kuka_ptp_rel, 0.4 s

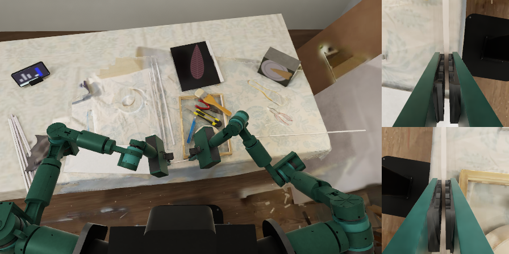R joints -62 87 67 -95 41 101 -49, 332 -30 56, -9 49 -87, 98 18 -1, 4. L joints 16 76 2 -106 -66 74 -29, 312 78 51, 5 -26 -96, -98 -18 0, 4. Camera 2 -15 1155, 40 -1 -92, -1 -100 1

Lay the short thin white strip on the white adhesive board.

R: PTP_REL {A1 0.24, A2 2.85, A3 -1.07, A4 1.94, A5 -2.97, A6 -1.98, A7 1.99}
R: GRIP(0.0)
L: PTP_REL {A1 0.11, A2 -3.82, A3 -0.21, A4 -2.45, A5 -0.73, A6 -0.27, A7 3.35}
L: GRIP(0.0)
